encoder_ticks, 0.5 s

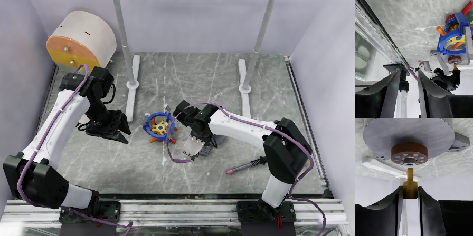R joints 48 101 70 -52 28 -103, 310 -120 102, 42 -23 -88, 50 86 1, 22. L joints -15 80 80 -91 12 -92, 194 182 209, -7 -21 -97, 97 -23 -2, 29. Camera -175 42 954, 51 -4 -86, -1 -100 4
2599,3201,2848,1452,2368,880,22,1879,2959,2959,1017,2186,1005,29

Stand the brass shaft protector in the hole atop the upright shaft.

2597,3200,2825,1478,2379,876,0,1879,2959,2959,1017,2186,1005,30
